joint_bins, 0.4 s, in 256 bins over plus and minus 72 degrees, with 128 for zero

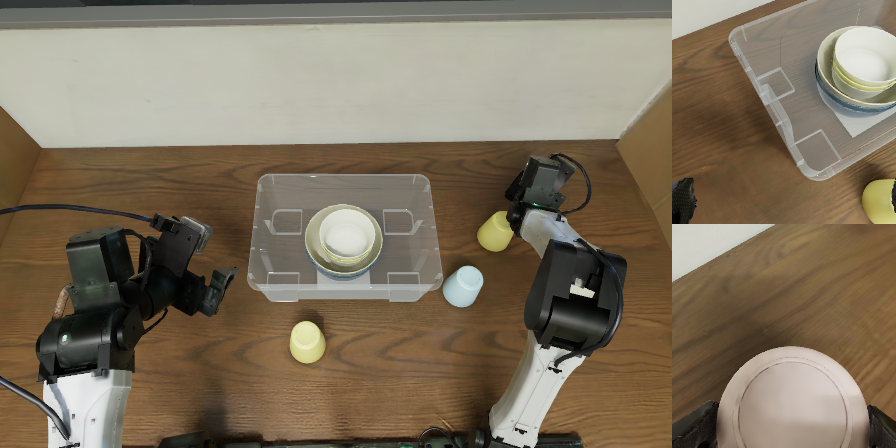R joints -16 126 85 3 21 16, 543 -479 92, 61 -55 -57, -68 -73 -3, 61. L joints 8 60 67 -53 29 27, 290 214 287, 67 -38 -64, -49 -87 0, 92. Camera 21 20 883, 49 -2 -87, -3 -100 1

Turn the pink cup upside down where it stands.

128 128 128 129 128 128 157 128 128 128 128 128 128 253
